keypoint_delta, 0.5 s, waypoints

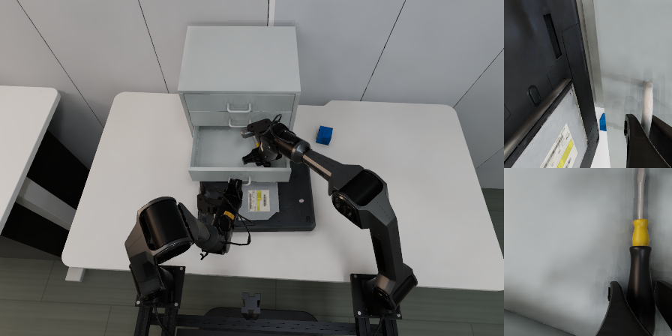R 39 859 488, -10 96 26, 93 0 37, 34. L -45 847 389, 22 36 91, 9 -93 34, 7. Camera 980, 0 89 46, 100 0 0

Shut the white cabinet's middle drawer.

R506446490503500502494500501 L500500500499507497501493502
